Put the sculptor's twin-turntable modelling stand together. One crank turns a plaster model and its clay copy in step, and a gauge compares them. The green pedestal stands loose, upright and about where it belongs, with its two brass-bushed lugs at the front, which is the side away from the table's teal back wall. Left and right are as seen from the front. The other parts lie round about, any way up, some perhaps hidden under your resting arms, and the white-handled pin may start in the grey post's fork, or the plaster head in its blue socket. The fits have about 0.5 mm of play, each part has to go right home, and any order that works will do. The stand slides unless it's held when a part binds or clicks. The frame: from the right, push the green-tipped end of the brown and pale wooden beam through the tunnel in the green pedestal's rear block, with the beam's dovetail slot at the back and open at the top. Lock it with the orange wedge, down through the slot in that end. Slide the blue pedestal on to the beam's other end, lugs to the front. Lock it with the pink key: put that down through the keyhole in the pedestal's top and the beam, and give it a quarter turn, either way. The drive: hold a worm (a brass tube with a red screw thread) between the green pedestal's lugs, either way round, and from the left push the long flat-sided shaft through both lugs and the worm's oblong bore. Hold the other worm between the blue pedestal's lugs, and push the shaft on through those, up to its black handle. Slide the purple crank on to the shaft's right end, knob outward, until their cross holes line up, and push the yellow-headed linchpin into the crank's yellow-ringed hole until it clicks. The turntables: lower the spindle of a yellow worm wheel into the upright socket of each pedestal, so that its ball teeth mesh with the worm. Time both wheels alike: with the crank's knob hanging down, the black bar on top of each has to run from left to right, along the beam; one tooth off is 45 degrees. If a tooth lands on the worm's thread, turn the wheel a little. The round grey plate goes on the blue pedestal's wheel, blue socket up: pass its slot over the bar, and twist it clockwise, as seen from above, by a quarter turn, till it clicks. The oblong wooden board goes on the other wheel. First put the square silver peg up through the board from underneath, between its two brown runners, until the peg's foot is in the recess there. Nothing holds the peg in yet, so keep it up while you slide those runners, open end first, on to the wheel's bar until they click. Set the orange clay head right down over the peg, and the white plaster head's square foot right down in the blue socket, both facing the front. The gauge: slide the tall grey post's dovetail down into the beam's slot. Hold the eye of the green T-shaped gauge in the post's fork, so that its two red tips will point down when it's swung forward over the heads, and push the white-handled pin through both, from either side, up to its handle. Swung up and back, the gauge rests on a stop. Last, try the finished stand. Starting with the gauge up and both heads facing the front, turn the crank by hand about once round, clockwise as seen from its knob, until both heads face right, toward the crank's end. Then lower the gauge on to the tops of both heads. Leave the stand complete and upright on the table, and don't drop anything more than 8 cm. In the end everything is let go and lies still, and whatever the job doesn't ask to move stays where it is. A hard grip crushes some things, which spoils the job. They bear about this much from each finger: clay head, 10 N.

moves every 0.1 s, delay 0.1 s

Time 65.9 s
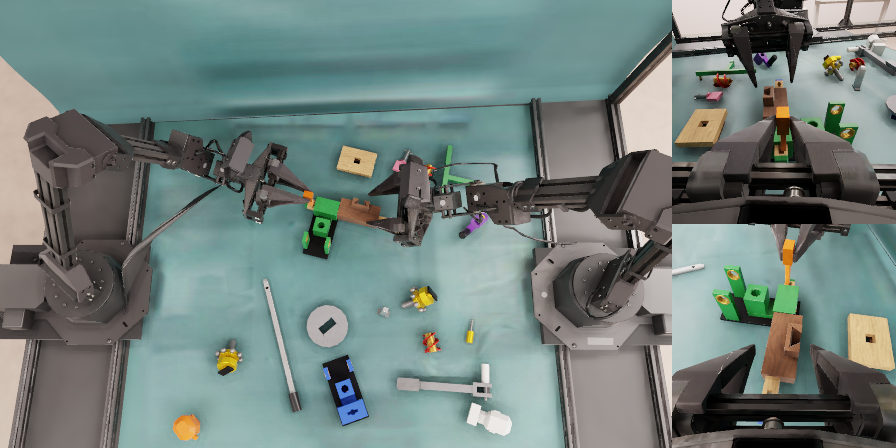C574 R509745328416553508510501599054 L483739333595512471470500404011

L501496502
L501496501
L501497501
L500497500
L500497500
L500498500
L500498500
hold
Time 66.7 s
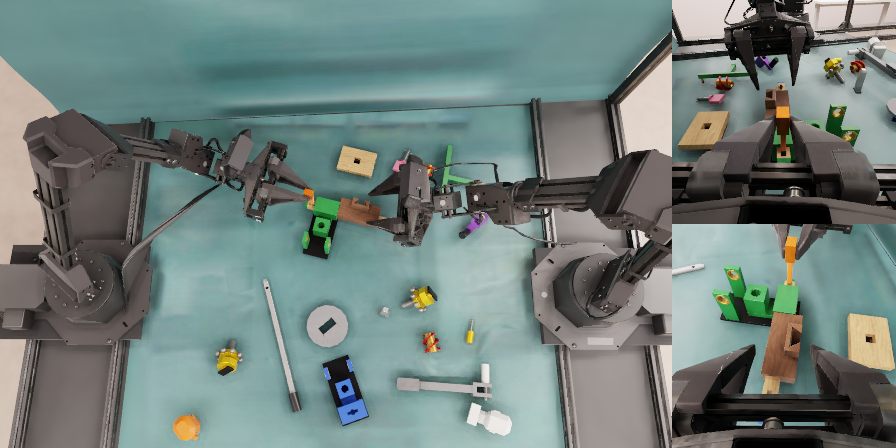C574 R509745328416553508510501599054 L483738334595511471471500404011

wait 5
L500501500499499500490
hold
hold
hold
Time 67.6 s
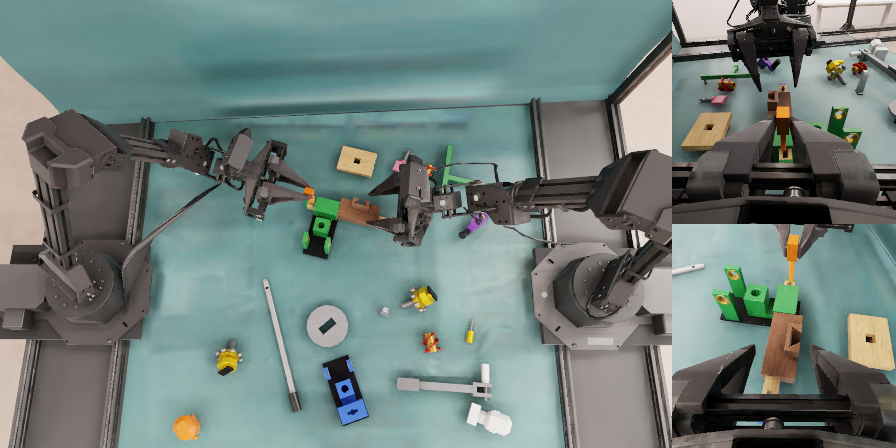C574 R509745328416553508510501599054 L483738334595510472471500404011

hold
hold
L500501498
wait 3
L500502498500500499490
L500502498
L500502498
L500503498
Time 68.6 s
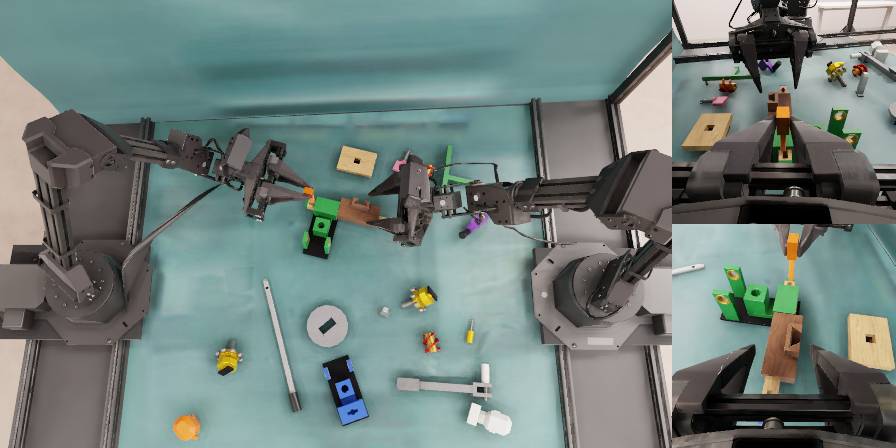C574 R509745328416553508510501599054 L483737334596509472472500404011

L500503498
L500504498
L500504498
L500503498
L500502498
